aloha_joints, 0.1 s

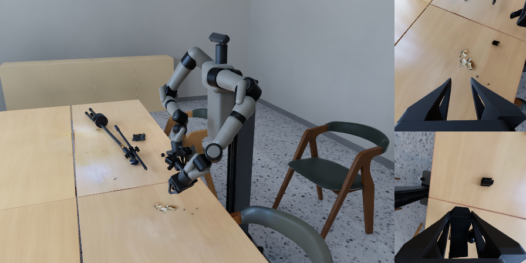R joints -36 17 -87 -110 -4 65 -35, 281 106 70, -6 24 -97, 97 26 0, 42. L joints -12 93 -39 -89 41 -21 -49, 397 424 136, 32 -56 -77, -87 -49 -1, 40. Torso joints 690. Base. Camera 704 1616 832, -30 -89 -34, -95 32 0
[-0.208, 1.624, -0.686, -1.559, 0.714, -0.368, -0.850, 0.45, -0.628, 0.295, -1.519, -1.928, -0.069, 1.140, -0.615, 0.47, 0.690, 0.000, 0.000, 0.000]

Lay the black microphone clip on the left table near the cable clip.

[-0.208, 1.624, -0.686, -1.559, 0.714, -0.368, -0.850, 0.46, -0.653, 0.184, -1.550, -1.833, -0.088, 1.092, -0.679, 0.41, 0.690, 0.000, 0.000, 0.000]
